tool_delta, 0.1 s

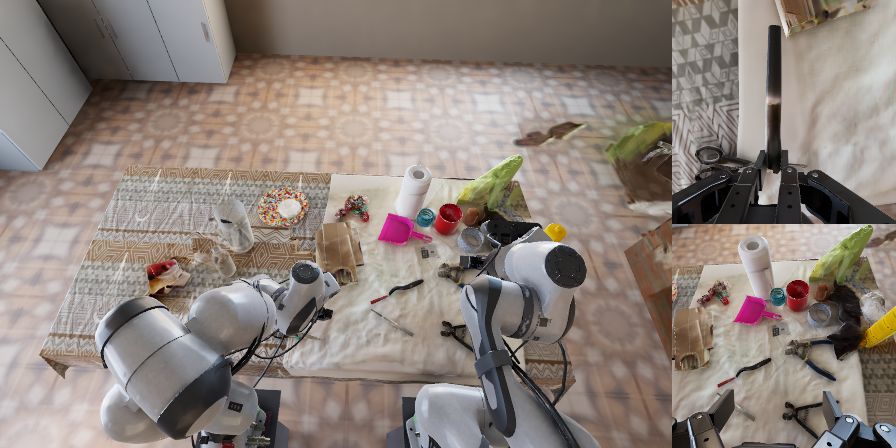R 382 844 429, 2 88 47, 100 2 -7, 88. L -67 1156 388, 1 100 1, 97 0 -22, 18. Camera 1229, 1 84 54, 100 -1 0

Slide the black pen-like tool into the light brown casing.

L506535502500499487482
